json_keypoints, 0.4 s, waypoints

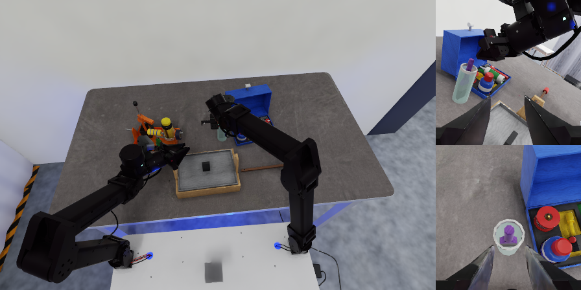R 457 -79 167, 64 -1 -77, 0 -100 0, 32. L 310 71 213, 51 -85 -13, -76 -52 39, 33. Camera -127 -16 881, 55 -4 -83, -8 -100 -1
{"right": {"points": [380.3, -78.1, 259.1, 457.1, -52.9, 166.7, 457.0, -104.5, 167.0]}, "left": {"points": [248.8, 173.2, 228.5, 290.0, 57.5, 223.3, 330.3, 84.9, 202.7]}}

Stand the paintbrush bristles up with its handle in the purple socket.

{"right": {"points": [380.4, -78.1, 259.1, 457.1, -53.5, 166.7, 457.0, -103.9, 167.0]}, "left": {"points": [238.3, 173.7, 230.3, 298.3, 70.1, 258.5, 335.1, 97.9, 230.1]}}
